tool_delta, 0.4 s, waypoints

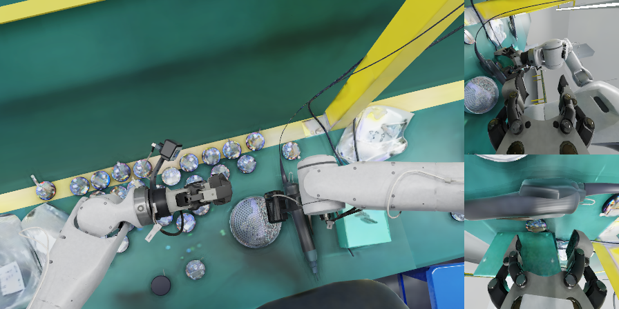R 205 1137 120, 17 98 2, -16 1 99, 94. L -11 951 113, 98 -8 20, -4 -98 -18, 62. Camera 1176, 0 98 19, 100 0 0

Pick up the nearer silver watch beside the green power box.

R505503535499499500499 L500501501500500500500
